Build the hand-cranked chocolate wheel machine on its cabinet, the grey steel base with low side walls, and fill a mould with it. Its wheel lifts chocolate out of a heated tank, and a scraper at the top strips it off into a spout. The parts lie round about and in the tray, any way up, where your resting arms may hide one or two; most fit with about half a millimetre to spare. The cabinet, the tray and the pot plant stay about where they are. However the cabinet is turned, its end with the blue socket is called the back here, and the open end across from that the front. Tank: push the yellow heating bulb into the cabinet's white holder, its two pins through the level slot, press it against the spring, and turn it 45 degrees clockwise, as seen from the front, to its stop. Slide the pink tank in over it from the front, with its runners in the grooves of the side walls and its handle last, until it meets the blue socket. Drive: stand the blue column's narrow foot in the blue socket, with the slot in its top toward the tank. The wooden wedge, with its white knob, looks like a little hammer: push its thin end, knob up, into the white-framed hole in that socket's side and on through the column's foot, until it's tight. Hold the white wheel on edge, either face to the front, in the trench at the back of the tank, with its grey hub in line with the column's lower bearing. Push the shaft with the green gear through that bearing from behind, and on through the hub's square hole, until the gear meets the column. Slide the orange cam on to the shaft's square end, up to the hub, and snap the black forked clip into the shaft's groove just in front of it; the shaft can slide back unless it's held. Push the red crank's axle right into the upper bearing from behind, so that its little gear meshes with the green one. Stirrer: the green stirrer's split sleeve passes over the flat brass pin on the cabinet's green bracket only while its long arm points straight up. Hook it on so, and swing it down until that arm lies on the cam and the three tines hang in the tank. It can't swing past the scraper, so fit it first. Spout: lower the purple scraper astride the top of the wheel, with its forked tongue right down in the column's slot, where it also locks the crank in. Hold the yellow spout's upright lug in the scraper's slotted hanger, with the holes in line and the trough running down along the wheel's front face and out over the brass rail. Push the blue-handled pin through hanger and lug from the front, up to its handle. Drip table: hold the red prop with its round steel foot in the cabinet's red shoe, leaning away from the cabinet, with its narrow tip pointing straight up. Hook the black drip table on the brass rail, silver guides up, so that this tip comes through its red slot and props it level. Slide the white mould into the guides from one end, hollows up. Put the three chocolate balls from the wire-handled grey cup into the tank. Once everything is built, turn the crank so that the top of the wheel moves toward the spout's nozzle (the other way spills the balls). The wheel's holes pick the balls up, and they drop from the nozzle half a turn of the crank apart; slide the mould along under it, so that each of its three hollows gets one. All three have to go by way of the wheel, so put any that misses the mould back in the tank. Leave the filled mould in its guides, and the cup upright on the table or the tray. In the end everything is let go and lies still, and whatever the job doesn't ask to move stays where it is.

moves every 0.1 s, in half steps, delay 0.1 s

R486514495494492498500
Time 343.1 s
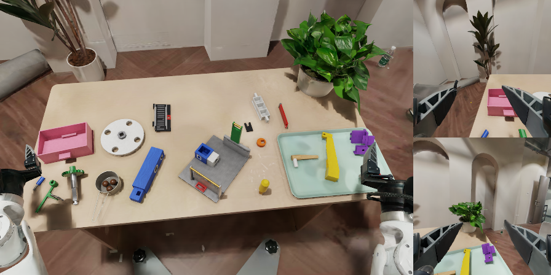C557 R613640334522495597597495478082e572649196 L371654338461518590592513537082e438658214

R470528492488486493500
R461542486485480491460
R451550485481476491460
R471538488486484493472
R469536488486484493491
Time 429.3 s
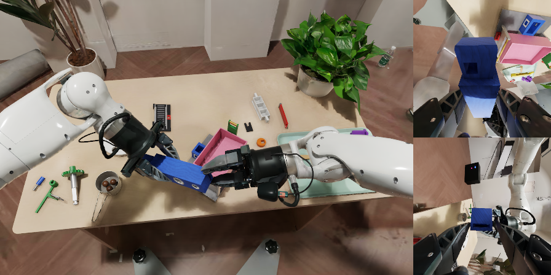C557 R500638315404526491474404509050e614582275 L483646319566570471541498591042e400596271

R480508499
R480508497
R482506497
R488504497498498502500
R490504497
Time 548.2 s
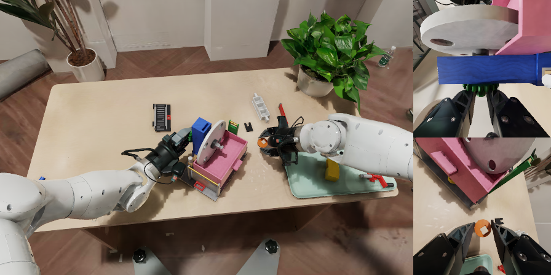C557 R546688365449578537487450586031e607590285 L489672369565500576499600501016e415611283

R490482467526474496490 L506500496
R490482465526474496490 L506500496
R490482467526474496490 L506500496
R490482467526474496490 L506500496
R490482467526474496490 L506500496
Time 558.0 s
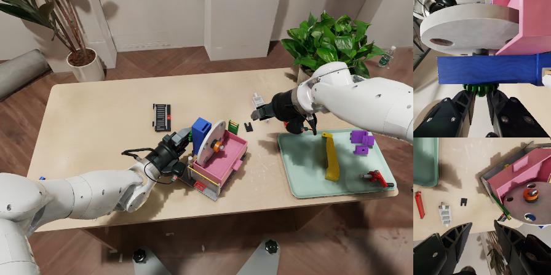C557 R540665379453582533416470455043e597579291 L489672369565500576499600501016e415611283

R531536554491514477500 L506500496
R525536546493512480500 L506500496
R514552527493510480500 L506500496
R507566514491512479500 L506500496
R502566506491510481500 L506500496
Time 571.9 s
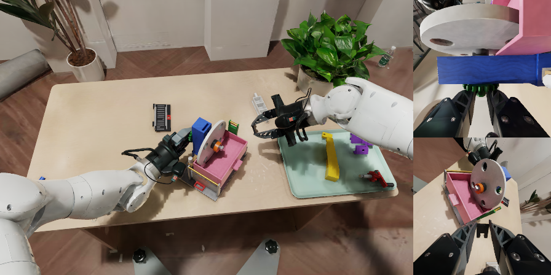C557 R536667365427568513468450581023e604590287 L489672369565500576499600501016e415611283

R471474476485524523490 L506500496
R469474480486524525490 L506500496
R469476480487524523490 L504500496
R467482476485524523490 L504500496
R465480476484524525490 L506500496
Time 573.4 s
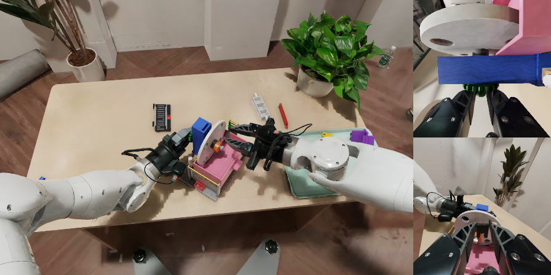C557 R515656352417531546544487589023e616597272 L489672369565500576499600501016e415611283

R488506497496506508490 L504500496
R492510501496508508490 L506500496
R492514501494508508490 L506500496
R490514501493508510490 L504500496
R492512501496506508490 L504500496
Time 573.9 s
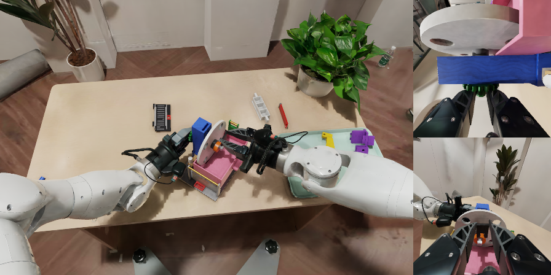C557 R513659352418527551552495586023e615599273 L489672369565500576499600501016e415611283

R496508500 L506500496
L506500496
L504500496
L504500496
L504500496
L506500496
L506500496
L504500496
R498502500 L504500496
R496506502 L506500496
R496508502 L504500496
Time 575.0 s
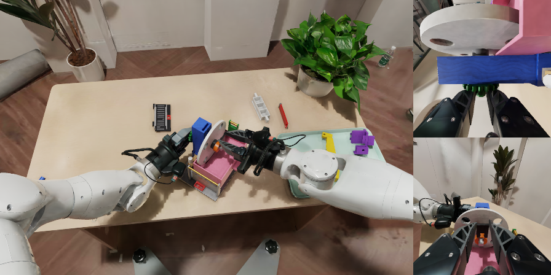C557 R512660352419526552553497585023e614600274 L489672369565500576499600501016e415611283

R496508500 L504500496
R496508500 L506500496
R498508498 L506500496
R500508498 L504500496
R500508498 L504500496
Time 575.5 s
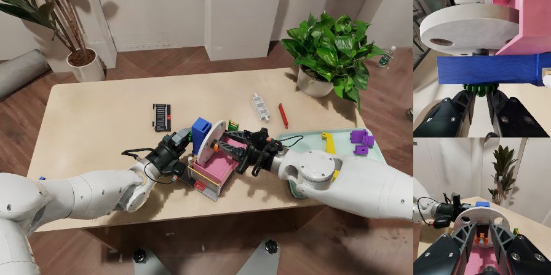C557 R512662353419526552553497585023e614601275 L489672369565500576499600501016e415611283

R500506500 L506500496
R500504498 L506500496
L504500496
L504500496
L506500496
L504500496
L504500496
L506500496
L504500496
L504500496
R500502500500502498490 L506500496
R500504500 L506500496
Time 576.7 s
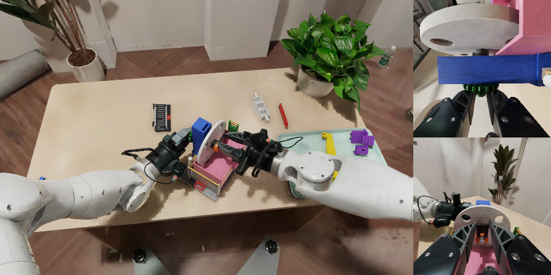C557 R512663352419526552553497584023e613601276 L489672369565500576499600501016e415611283

R500506498 L504500496
R502508500 L504500496
R502510502 L506500496
R500512502 L504500496
R500514500 L504500496
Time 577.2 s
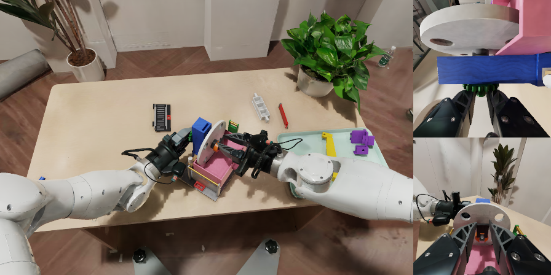C557 R512664352419526553554497584023e613602276 L489672369565500576499600501016e415611283

R500516500 L504500496
R500518502 L504500496
R500514500 L504500496
R500512500 L506500496
R502512500 L506500496
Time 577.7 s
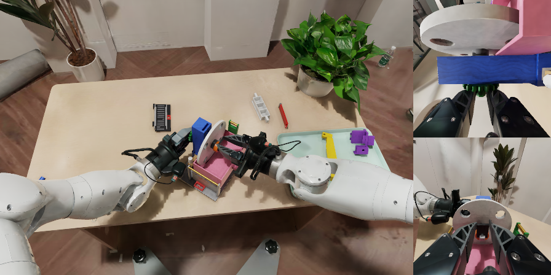C557 R512667352419526553554497584023e612603277 L489672369565500576499600501016e415611283

R500510500 L504500496
R500510500 L504500496
R500510500 L506500496
R500506500 L504500496
R500504500 L504500496
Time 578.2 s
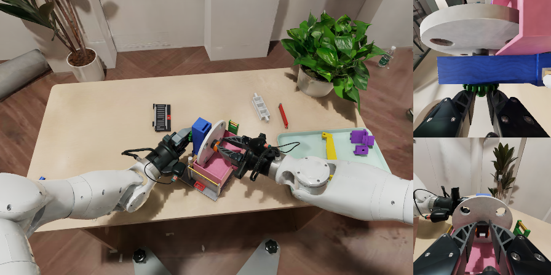C557 R512668352419526553554497584023e612603277 L489672369565500576499600501016e415611283

R502504500 L506500496
R502504500 L506500496
R500504500 L504500496
R500504500 L504500496
R502504500 L506500496
R502504500 L506500496
R502504500500500498514 L504500496500502500514
R502504500500500498514 L504500496500502500513
R500502500500500500511 L502500498500502500509
R498496502 L494500504
L494502504
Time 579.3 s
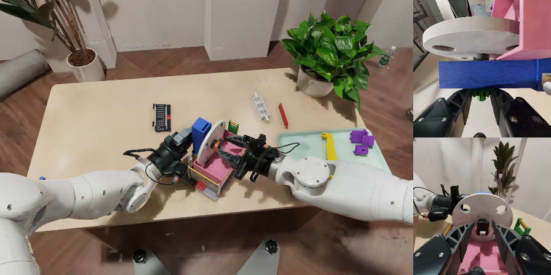C557 R512669352419527553554497584035e612604277 L491672368566500575500600501027e416611284

L494502504
hold
R517492489498498496500 L485500485
R533488478497496490500 L472500470
R557486480495492482500 L458498461
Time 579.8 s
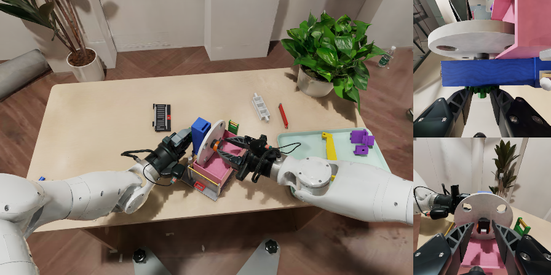C557 R514669350419530551552496585035e613602275 L489672366566500575499600501027e414610282

R567490480494490476500 L454490459
R550488495497496484500 L468492474
R546492499497496484494 L465484478
R559502494493490478494 L454470473
R558498500495492480500 L449470475
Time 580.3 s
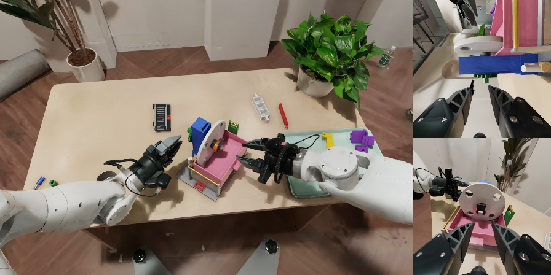C557 R527669346423547542544493589032e619596267 L479669358566500575499600501027e406606276

R562498506495494480500 L451468475e459480451
R564502502493492478500 L447464475e455478443
R562500506495494480500e509500481 L449462481
R562502504493494478500e507502484 L457464481
R570508498492492475500 L457470479
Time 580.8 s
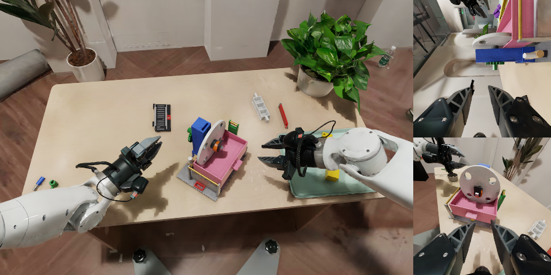C557 R542670345431565532535490593030e622594262 L466660352566500575499600501027e396599264

R558504502495494482500 L465476484
R558500506495494480500 L473482488
R566506500492490475500 L475482488
R554502505495492480500 L479486491
R556502505495492480500 L490494495
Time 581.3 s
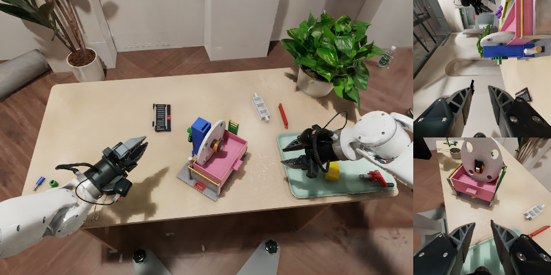C557 R559672344444580522525491596030e622592262 L458655348566500575499600501027e391595256

R566506502492490475500
R556504505495494480500
R552504503495494480500
R564508500492490475500
R554504503493492480500
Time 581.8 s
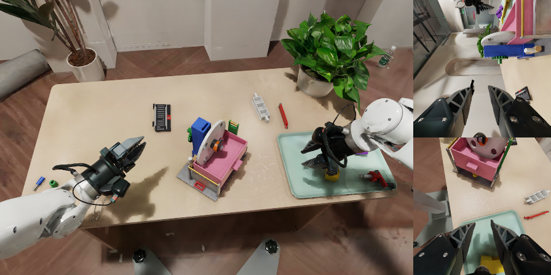C557 R574674344460591512515493599030e621590264 L458654348566500575499600501027e391595254

R554504503495492480500e495506510
R566506500492490475500e493506512
R552510499493494482500
R550508501493492480500
R564510498490490475500
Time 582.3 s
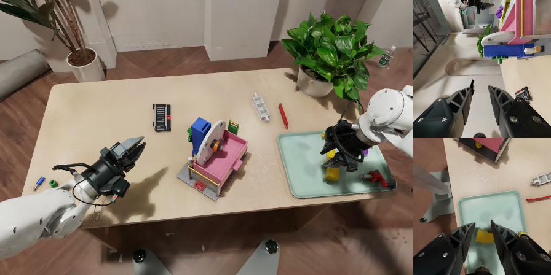C557 R589676344479598504506497600030e619590267 L458654348566500575499600501027e391595254

R552506503493492482500
R554508501495492480500
R566510498492490473500
R552506499493492480500
R552508501493492480500
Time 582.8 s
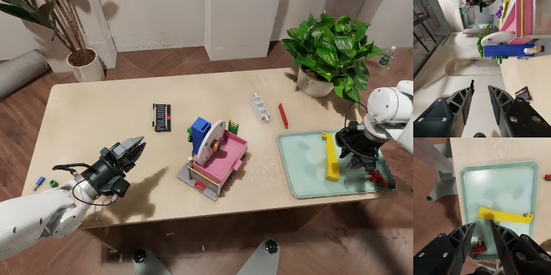C557 R605679344500600496498504600030e617589272 L458654348566500575499600501027e391595254

R562510500492490475500
R552510499493492480500
R542512497493494484500
R538516494493494486500
R532516496495494488500
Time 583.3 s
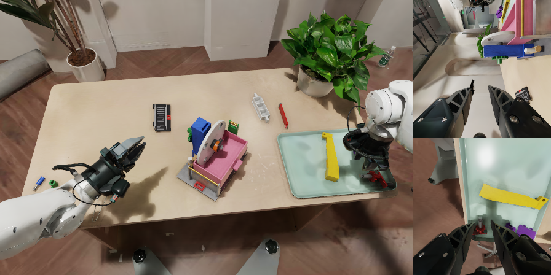C557 R619681344518598491492511599030e614589276 L458654348566500575499600501027e391595254

R526512498497496490500
R518508497497498492500
R510510497498498494500
R508514497498496494500
R508516497496496494500
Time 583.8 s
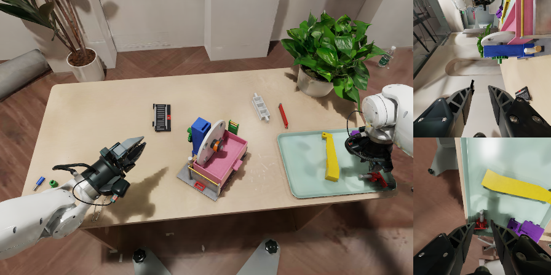C557 R624684343526596489490514599030e613590278 L458654348566500575499600501027e391595254

R506514496496498494500
R506514496498498494500
R506512496498498494500
R504508496e493494510
Re494492508
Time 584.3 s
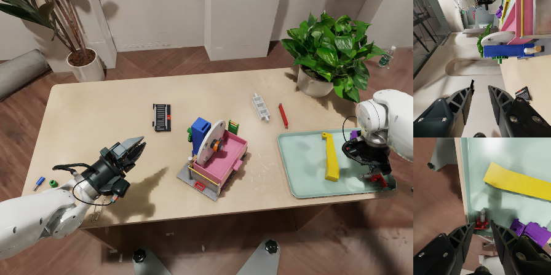C557 R625687342531594488489516598030e612591279 L458654348566500575499600501027e391595254

R502496504
R500496504
hold
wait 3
R504520496
R508538495
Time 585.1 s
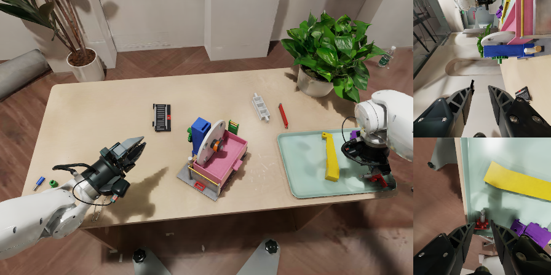C557 R626688343531594488488516598030e611590280 L458654348566500575499600501027e391595254

R507532490500500500500
R506526492
R506528494
R506528492
R504522494500498498500
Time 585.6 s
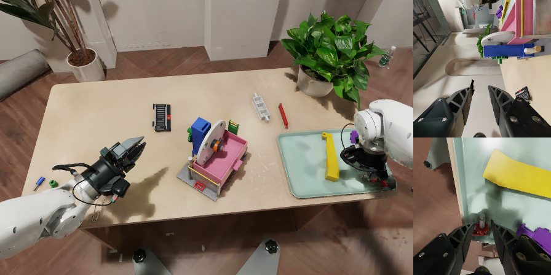C557 R627695342531594489489515598030e610593281 L458654348566500575499600501027e391595254

R504516494
R502516494
R504516496
R504516496
R504516496
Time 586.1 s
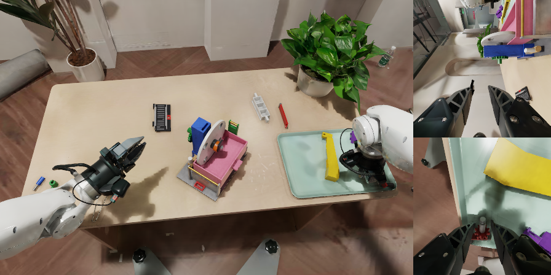C557 R629698342532594490488515598030e610595281 L458654348566500575499600501027e391595254

R502512496
R500508496500500500470
R498504498500500502470
R498502496498500502485
R500502496498500500489
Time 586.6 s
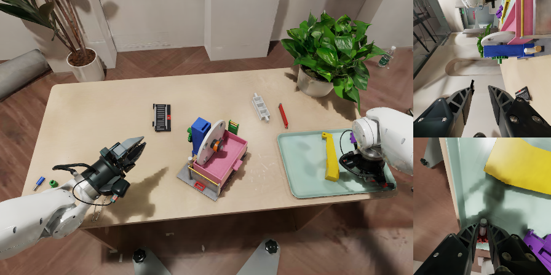C557 R629700341532594490488514598011e610596281 L458654348566500575499600501027e391595254

R500504496500500500489
R498502498500500500489
hold
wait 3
R498482498500500506490 L518488501495498492500
R498462500501502510490 L536478502491496483500
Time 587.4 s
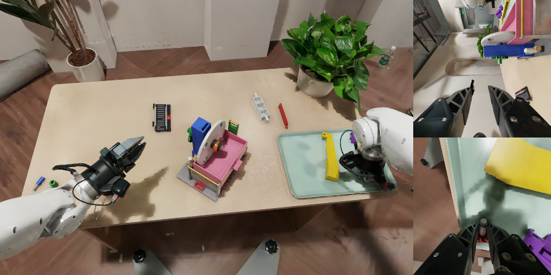C557 R629700341531595489488515598011e610595281 L458654348566500575500600500027e391595254

R491446509507506514490 L554466503489496477500
R481442515509506519490 L564464504486494475500
R487458511507504514490 L550474501489496481500
R477458515507504516490 L550474499491498481500
R461450516506506524490 L556470503487494477500
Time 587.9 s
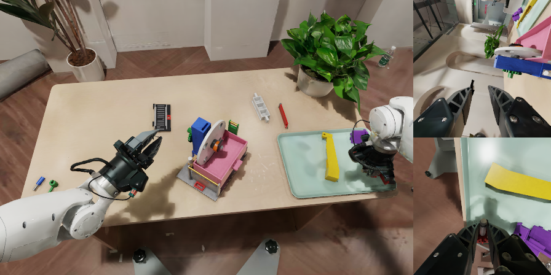C557 R625690341517598491489511599011e615591275 L470647349562496579519598490027e392595257

R465452520509506521490 L558470500489498479500
R465452520509506521490 L556470499489498479500e507516512
R453450519508506525490 L558470504485494477500e511520517
R461452520509506521490 L556468501489496479500
R459454517509506523490 L558468502489496479500
